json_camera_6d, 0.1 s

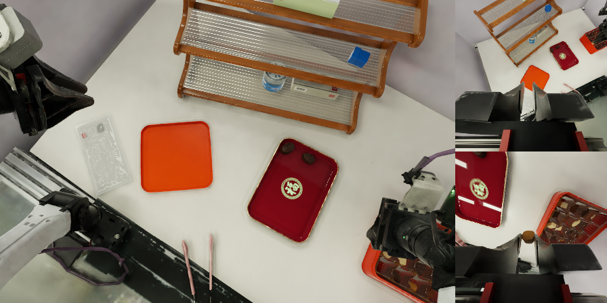R 317 172 609, 2 -8 100, 99 16 -1, 28. L -214 -85 427, 72 -34 60, 56 79 -23, 20. Camera 762, 1 -27 -96
{"right": {"position": [0.317, 0.172, 0.609], "rotation": [0.161, -0.984, -0.078, 0.987, 0.162, -0.008], "gripper": 0.028}, "left": {"position": [-0.214, -0.085, 0.427], "rotation": [0.398, -0.506, -0.765, 0.564, 0.793, -0.231], "gripper": 0.020}}

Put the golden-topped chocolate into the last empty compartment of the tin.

{"right": {"position": [0.360, 0.228, 0.603], "rotation": [0.427, -0.897, -0.111, 0.891, 0.438, -0.115], "gripper": 0.021}, "left": {"position": [-0.214, -0.085, 0.427], "rotation": [0.398, -0.506, -0.765, 0.563, 0.793, -0.232], "gripper": 0.020}}
